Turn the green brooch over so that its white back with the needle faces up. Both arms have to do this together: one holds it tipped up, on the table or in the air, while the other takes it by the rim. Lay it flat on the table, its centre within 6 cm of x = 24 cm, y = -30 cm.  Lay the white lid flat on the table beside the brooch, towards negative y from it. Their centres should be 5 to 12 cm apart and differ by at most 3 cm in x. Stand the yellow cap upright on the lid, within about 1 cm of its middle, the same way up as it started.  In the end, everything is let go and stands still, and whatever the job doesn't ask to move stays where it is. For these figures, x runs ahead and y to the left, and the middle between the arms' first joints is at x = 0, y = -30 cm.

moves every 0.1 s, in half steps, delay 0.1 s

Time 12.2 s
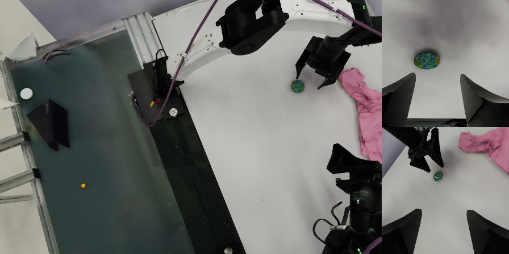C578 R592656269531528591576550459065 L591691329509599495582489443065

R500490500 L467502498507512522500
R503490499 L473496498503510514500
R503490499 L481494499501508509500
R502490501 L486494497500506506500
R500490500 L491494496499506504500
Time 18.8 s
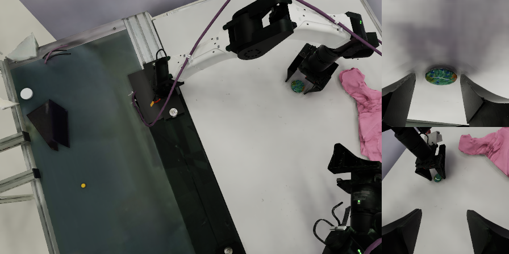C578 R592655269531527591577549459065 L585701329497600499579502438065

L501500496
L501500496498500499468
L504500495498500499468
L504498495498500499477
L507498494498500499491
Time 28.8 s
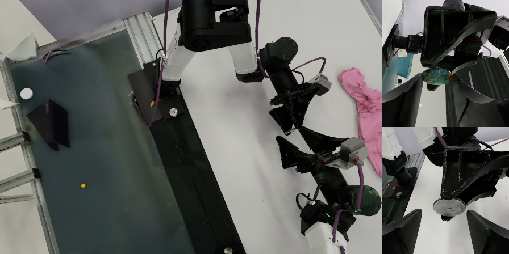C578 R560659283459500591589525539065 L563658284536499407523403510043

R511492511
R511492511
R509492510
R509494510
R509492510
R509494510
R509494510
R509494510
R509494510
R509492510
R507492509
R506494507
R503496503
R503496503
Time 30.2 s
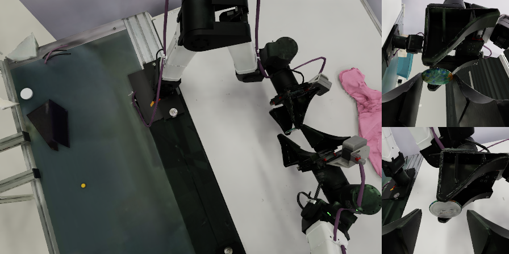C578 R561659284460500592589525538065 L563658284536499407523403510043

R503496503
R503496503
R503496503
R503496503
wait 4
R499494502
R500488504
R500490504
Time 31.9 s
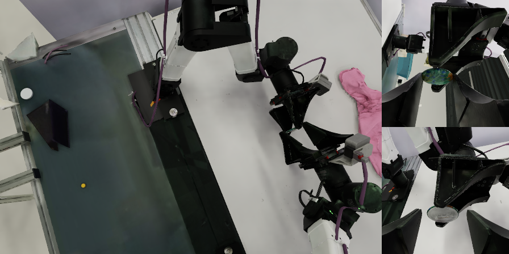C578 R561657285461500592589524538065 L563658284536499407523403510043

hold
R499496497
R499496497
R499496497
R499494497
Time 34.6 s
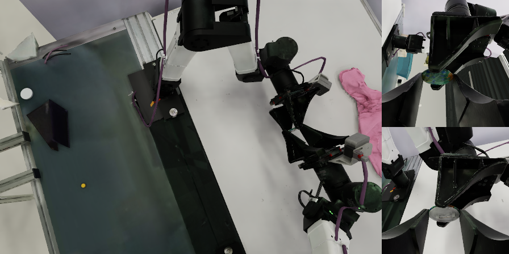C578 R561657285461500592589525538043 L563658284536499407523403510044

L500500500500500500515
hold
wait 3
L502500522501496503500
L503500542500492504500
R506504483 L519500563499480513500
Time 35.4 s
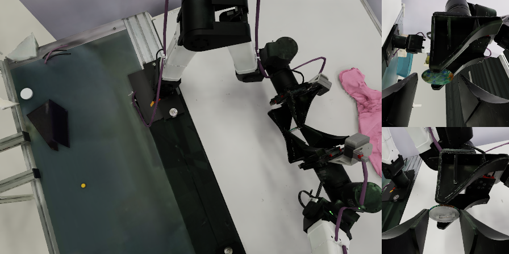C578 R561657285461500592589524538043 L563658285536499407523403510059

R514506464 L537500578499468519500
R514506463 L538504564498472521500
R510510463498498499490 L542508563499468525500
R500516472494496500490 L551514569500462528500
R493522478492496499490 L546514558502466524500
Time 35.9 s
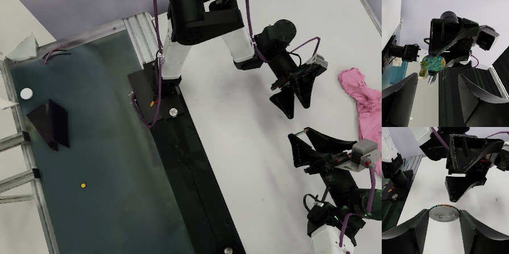C578 R564655282461499592590522538043 L567657297550502413529405515059

R493526478487498501490 L549514568503460525500
R497526480485498501490 L551516575505458527500
R498524482487498501490 L543512561502466522500
R499522485487498501490 L545514573504462523500
R503520486487498499490 L543516578505460526500
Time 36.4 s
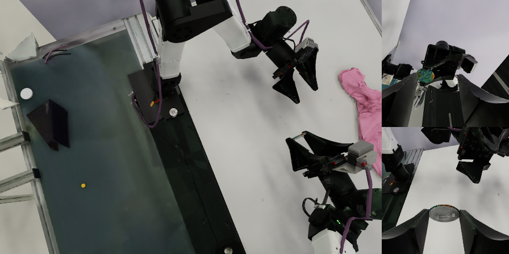C578 R563657280460505591590522538043 L574659309568512427540411522059

R503518486488498498490 L540520592508454531500
R501516485487498495490 L535520603509452533500
R499520487484498496490 L524524601510452536500
R498522489484498496490 L515534600510454540500
R497526490482498495490 L501540599511454543500
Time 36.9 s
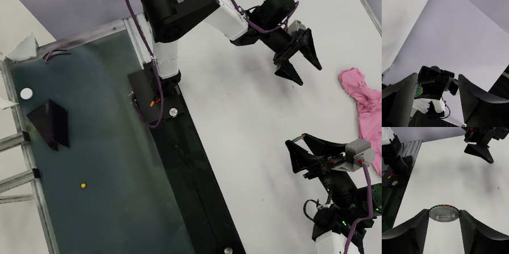C578 R563659279459511591590521538043 L577662323580526446547417530059

R497528490480500497490 L491542597511456545500
R497530492479500494490 L479542595511456545500
R494528493479500494490 L469542593512458547500
R491530496477498493490 L456542588511460549500
R488532498475498493490 L446540584511462549500
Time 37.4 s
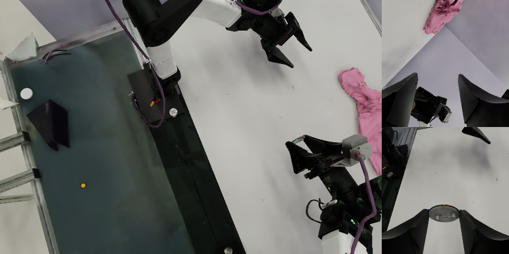C578 R564661279460522589591519536043 L574668340582549470557428540059

R491528496481498495490 L456532560509474538500
R489532496478498496490 L448532553507476539500
R489538496476498495490 L440530552506476541500
R490532498478498496490 L447522548506480534500
R489536500476498495490 L437518549507480537500
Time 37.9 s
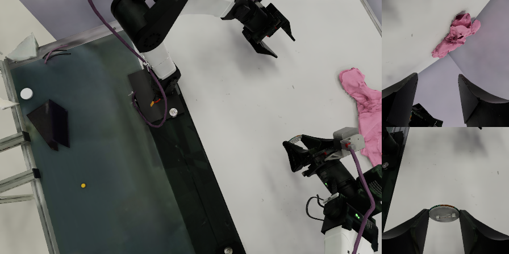C578 R562662279461532586592516536043 L564674350572568486564441549059

R490544498472500496490 L429518546507480539500
R492546499471500498490 L431518540505482536500
R489550500467498496490 L421516538505480538500
R491552501466498493490 L414516534504482540500
R489552500466498493490 L413514531502482539500
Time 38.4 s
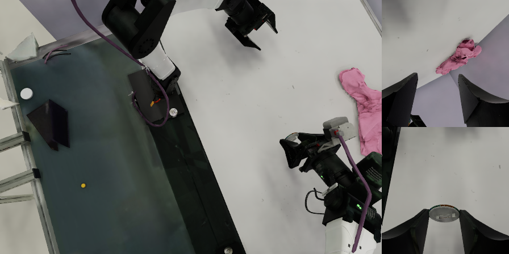C578 R561664281462544582593513535043 L553676357560580497568451555059

R488554498464498493490 L406510528501482541500
R489554496463500490490 L402510522501484541500
R491554496463500490490 L397508518499484542500
R491556495461500489490 L392506513497486542500
R494556493461500489490 L388502507494486543500
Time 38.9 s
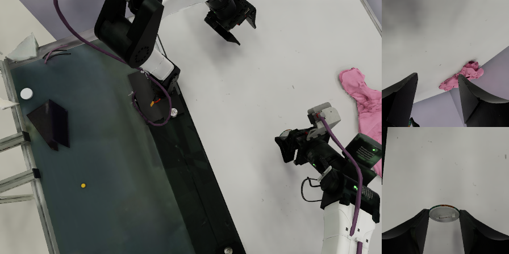C578 R559669284466561572593510535043 L535678363541591505569465563059

R495556492461500489490 L386500501494486543500
R495550490466500493490 L409500497495490535500
R494548487468500494490 L409498493493492534500
R496548488467500492490 L405496490489492534500
R494550489465498491490 L393494489488488536500
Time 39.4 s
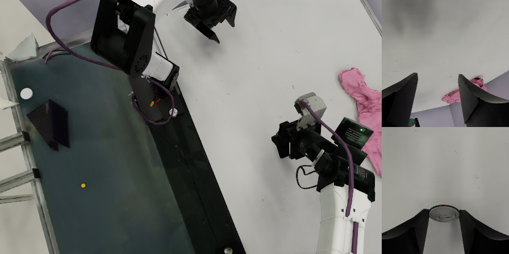C578 R558673284471573562593508535043 L521678363526596507568477569059

R493546491469498492490 L409492487490490532500
R494550487469500492490 L407490480489490530500
R495550485467500492490 L405488474487490529500
R496550488464500488490 L392486476484486530500
R495544490469500492490 L410486477486490527500
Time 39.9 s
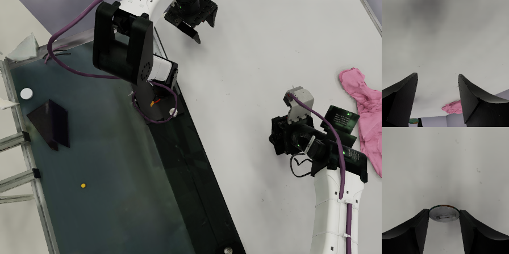C578 R557678286477583550593505535043 L504676363511599505562489578059

R495548485467500492490 L409488474485488522500
R497548480465500491490 L407490475485484518500
R498550482462500488490 L393490476485478516500
R496546481467500492490 L418492475486486514500
R495548479465500491490 L422496468485488511500
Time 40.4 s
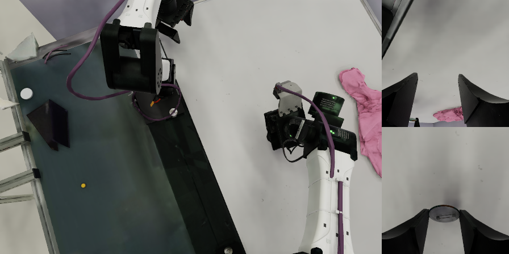C578 R557682287483591538593502536043 L487675362504600504548494587059

R497548475461500489490 L420498468485484507500
R499548480462500488490 L414498467485478505500
R496554477458500486490 L410500461485474505500
R496556471456500485490 L415500455486478503500
R499552470456502485490 L421500455485480501500
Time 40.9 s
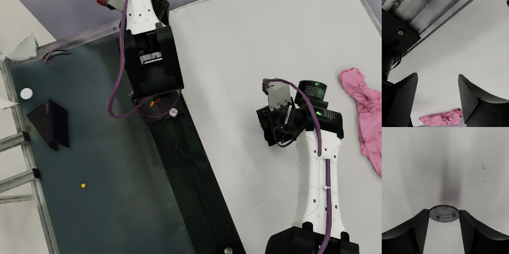C578 R557687288491597523592500539043 L472674360502600505531495595059

R499554470458502486490 L420500450485480501500
R499556468460504487490 L424500447485482499500
R500560466459504489490 L421498449485482499500
R499552468467504492490 L417496453488488498500
R501542470476506495490 L412494462490496498500
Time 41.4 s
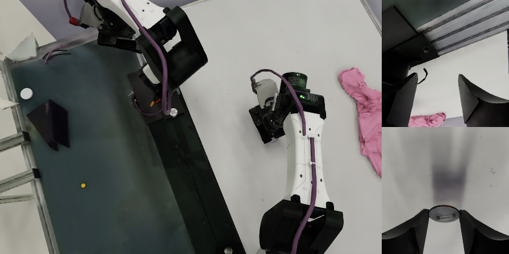C578 R556693288498600509591499541043 L458675354501600502512497599059

R499532470482506497490 L405492468493502502500
R499526474485506499490 L424494475493506502500
R498528471485506501490 L424494475493506502500
R496532471485506501490 L421494476493504502500
R496534471484506502490 L407494473494500500500
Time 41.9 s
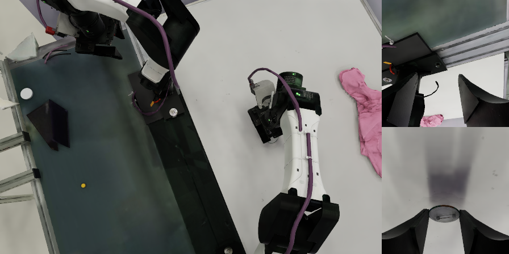C578 R557695288500600506591498540043 L443675349501600501507499600059

R496536471484506502490 L421496476
R496538471484504502490 L421496476496500500500
R496542471484504502490 L419496476496500500500
R496546471484504502490 L407496473496496500500
R496546471484504502490 L422498479494498498500
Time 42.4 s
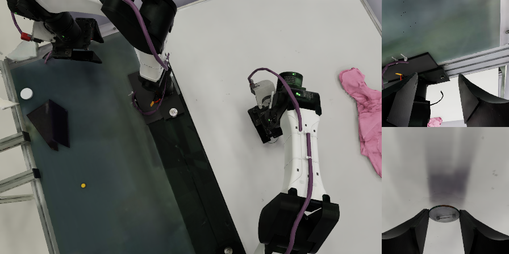C578 R557695288500600506591498540043 L428674346500600501503499600059

R496546471484504502490 L424500480494498498500
R495544473484504502490 L422500479494496498500
R496546471484504502490 L411498475494494498500
R496546471484504502490 L426500476494494498500
R494544470484504502490 L428504477495496496500
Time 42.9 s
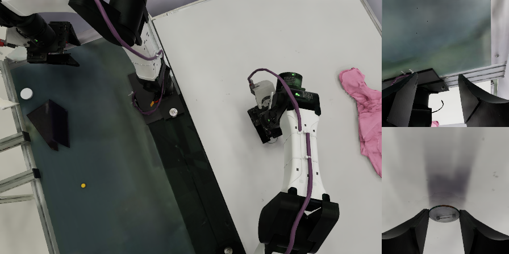C578 R557696288500600506591498540043 L410674343498600501498498600059

R496542471484504502490 L428504477495496496500
R496542471484504502490 L414504474495494496500
R496540471484504502490 L435506475494494493500
R496540471484504502490 L440510473495494492500
R494540470484504502490 L440512473494494489500
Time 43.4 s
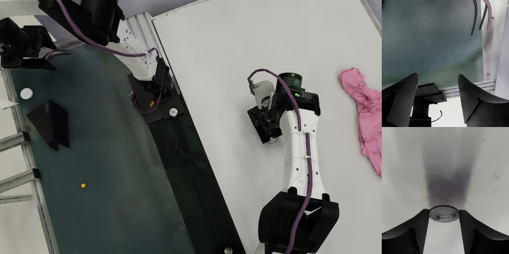C578 R557696288500600506591498540043 L394675341494600502494498600059

R494540470484504502490 L426514470495492492500
R494540470484504502490 L442516473495494490500
R496540471484504502490 L449524472494494489500
R494540470484504502490 L449526472494494487500
R495536473485504501490 L437530469495492490500
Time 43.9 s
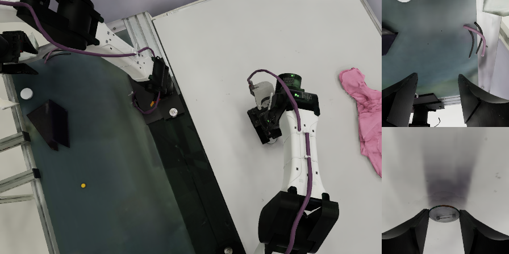C578 R557698287500600504591499540043 L379677338493600501490498599059

R498528478489504502490 L449532470495494490500
R496522481489504500490 L468540471494494487500
R496522481491504501490 L481538476494496487500
R496522481491504501490 L483538478495496490500
R496522481489504500490 L484536479495496490500
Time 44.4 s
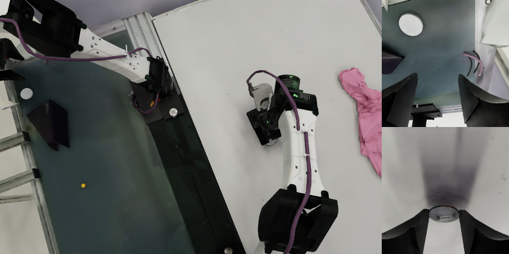C578 R557698286500600504592499540043 L369682336493600501486498599059

R496522481491504501490 L487534478495496490500
R498520482491504501490 L486528480495496492500
R498520482491504501490 L493526480495496490500
R496520481491504501490 L496526481495496490500
R496520481491504501490 L499526480495496490500
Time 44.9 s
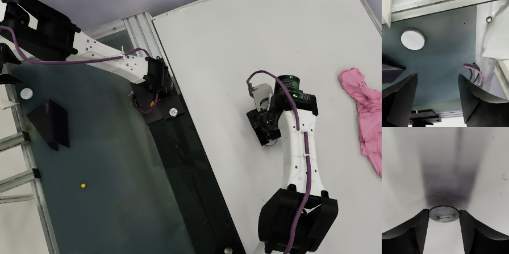C578 R557699286500600504592499540043 L365685334493600501485498599059

R496520481491504501490 L499526480495496490500
R498520482491504501490 L502524484495496490500
R498520482491504501490 L504520484495496490500
R498518484491504501490 L509516486495496490500
R499516487491502501490 L510514485495496490500
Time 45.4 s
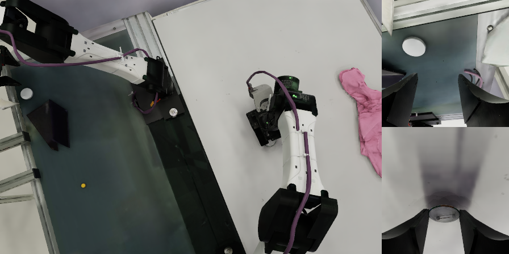C578 R556699286499600503592499539043 L363687334493600501484498599059

R499516487491502501490 L510514485495498490500
R499516487491502501490 L510514485495498490500
R499512487494502500490 L510514485495498490500
R499510487494502500490 L512516485495496490500
R499510487494502500490 L512516485495496490500
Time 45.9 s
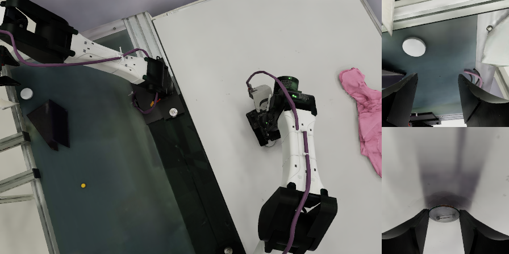C578 R556700285499600502592500539043 L363687334493600501484498599059

R498510489494502500490 L511514487497496490500
R498510489494502500490 L511512489497498492500
R498510489494502500490 L510510491497498492500
R498510489494502500490 L509510493497498492500
R498510489494502500490 L507510492497498492500
R498510489493502502490 L507510492497498492500
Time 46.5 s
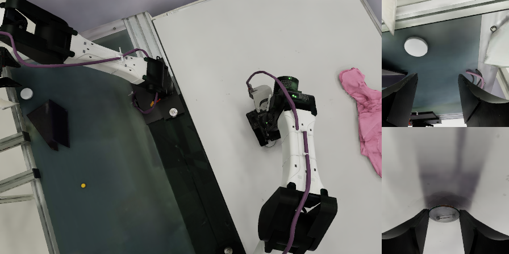C578 R557700285500600502592499539043 L363688333495600500484499599059

R498510489493502502490 L507510492498498493500
R497508490 L509510493498498493500
R498502493 L509510493498498493500
R498500495 L509510493498498493500
R498500495 L509510493498498493500
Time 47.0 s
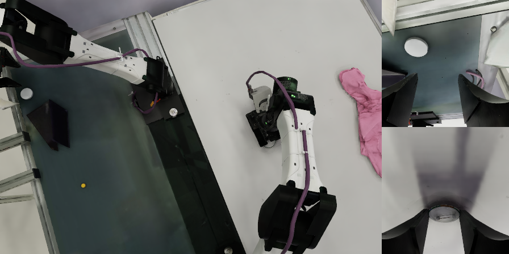C578 R556701285500600501592500538043 L363688333495600500484499599059

R498500495 L509510493498498493500
R500500496 L509510493498498493500
R498500495 L509508493498498495500
R500500496 L507506494
R500500496 L503502497
R500500496
R498500495
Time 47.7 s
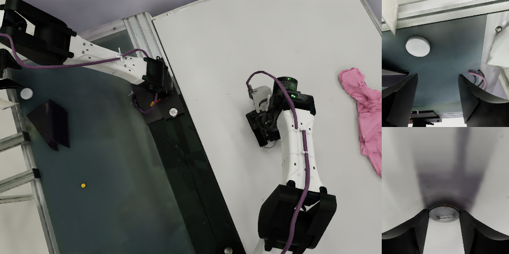C578 R556701285500600501592500538043 L364689332497600500483500599059

R500500496497498501524 L501506492
R500498496497498501524 L498510482498494499500
R500498496497500501520 L495522468498490499500
R500498496 L493534457497486501500
R500498496 L494532466497488501500
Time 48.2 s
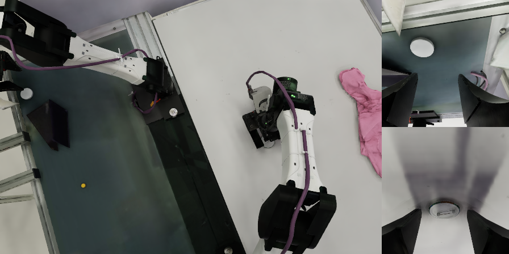C578 R556701285500600500592500538065 L363689330497600499481500598059

L494540472499490502500
L492540482499490502500
L490542486499490504500
L493534491499492502500
L495532492499494502500
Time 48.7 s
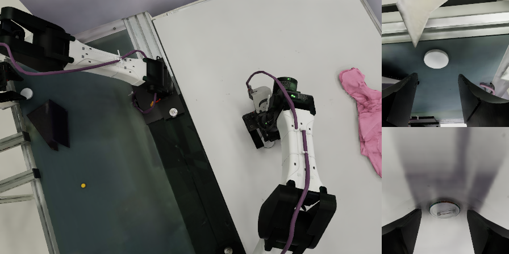C578 R556701284500600500592500538065 L363695324497600498475501597059

L493530495
L496532499
L498530499
L498530499
L498528499
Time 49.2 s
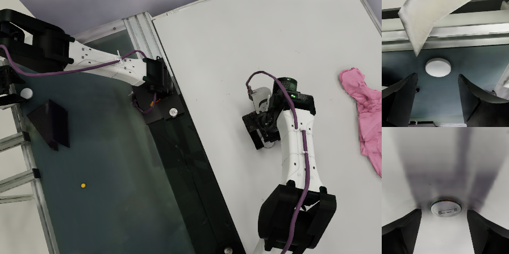C578 R556701284499600499592501538065 L362698323496600498474501596059

L498526499
L501526498
L501522498
L501518498
L501516498
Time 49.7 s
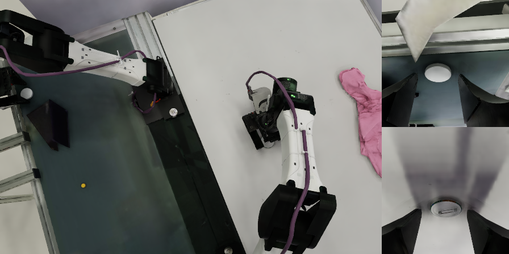C578 R556701284499600499592501538065 L362700323496600498474501596059

L502514501
L502514501
L503514499
L503514499
L503514499
L503514499
L503514499
L502512501
L500508500
hold
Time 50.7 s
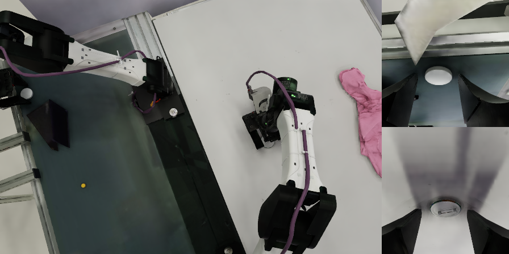C578 R556701284499600499592501538065 L362701323496600498473501596059

hold
hold
L500500500500500500468
L500500500500500500468
L500500500500500500477
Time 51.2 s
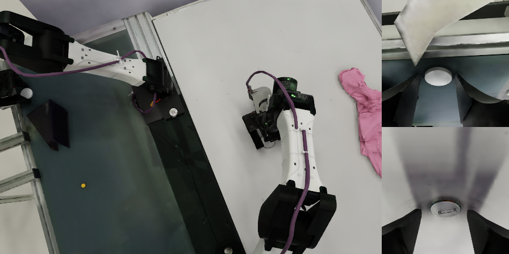C578 R556701284499600499592501538065 L362702323496600498473501596043

L500500500500500500491
L500500500500500500491
L500500500500500500491
L500476500
L500452500
L513426511
L523406519499502502490
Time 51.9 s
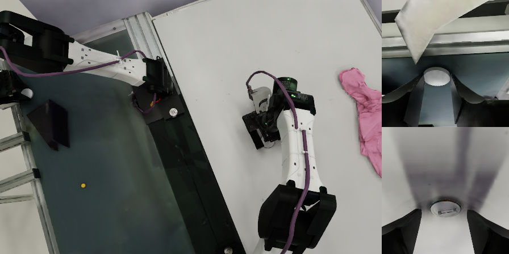C578 R556701284499600499592501538065 L363700323497600498473501596037

L538396529500504500490
L533398525
L542390535500506506490
L554396544500508504490
L569400550501510503490
